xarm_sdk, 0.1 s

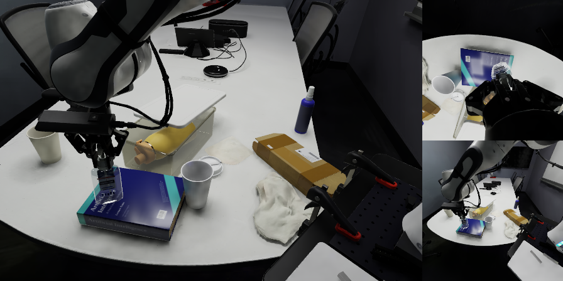R 617 348 170, 0 0 -100, 74 67 0, 31. Camera 79 543 610, 57 -59 -57, -70 -72 5
arm.set_servo_cartesian([617.4, 347.7, 169.7, -179.9, -0.1, 132.1])
arm.set_gripper_position(297)

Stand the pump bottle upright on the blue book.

arm.set_servo_cartesian([628.0, 350.5, 165.8, -180.1, 0.2, 132.1])
arm.set_gripper_position(0)
